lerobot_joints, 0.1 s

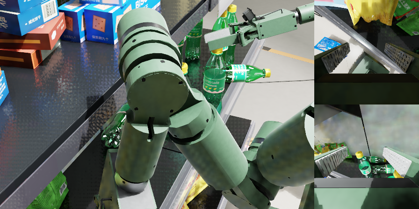R joints 83 -66 29 136 -42 -53 -120, 379 -180 273, 86 44 -28, 38 -89 -24, 85. L joints -112 -121 92 -140 49 139 -5, 335 422 170, 24 -1 -97, 60 -79 16, 85. Camera 131 705 685, 33 -77 -55, -92 -40 0
{"right_j1.pos": 83.5, "right_j2.pos": -66.4, "right_j3.pos": 29.1, "right_j4.pos": 135.7, "right_j5.pos": -42.3, "right_j6.pos": -53.2, "right_j7.pos": -119.7, "right_grip.pos": 100, "left_j1.pos": -112.1, "left_j2.pos": -121.1, "left_j3.pos": 92.4, "left_j4.pos": -139.6, "left_j5.pos": 49.3, "left_j6.pos": 139.1, "left_j7.pos": -4.8, "left_grip.pos": 100}

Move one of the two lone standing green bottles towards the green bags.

{"right_j1.pos": 83.0, "right_j2.pos": -66.0, "right_j3.pos": 29.1, "right_j4.pos": 135.7, "right_j5.pos": -42.5, "right_j6.pos": -51.9, "right_j7.pos": -119.3, "right_grip.pos": 100, "left_j1.pos": -112.1, "left_j2.pos": -121.1, "left_j3.pos": 92.4, "left_j4.pos": -139.6, "left_j5.pos": 49.3, "left_j6.pos": 139.1, "left_j7.pos": -4.8, "left_grip.pos": 100}
